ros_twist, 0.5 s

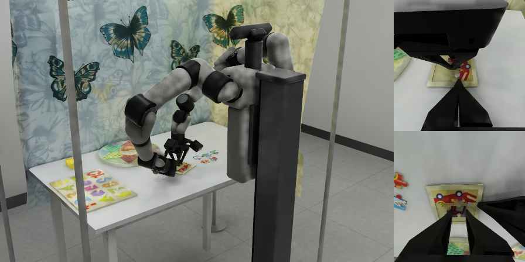R 311 84 29, 0 1 -100, -33 94 1, 27. L 281 126 16, 31 -79 -53, -94 -35 -3, 0. Camera -1113 1165 818, 72 -60 -34, -64 -77 0

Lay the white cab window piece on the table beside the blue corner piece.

right_twist: {linear: {x: -0.008, y: -0.121, z: 0.002}, angular: {x: 0.00, y: 0.00, z: -0.27}}
right_gripper: {position: 0.022}
left_twist: {linear: {x: -0.001, y: 0.001, z: 0.000}, angular: {x: 0.01, y: -0.01, z: 0.00}}
left_gripper: {position: 0.000}
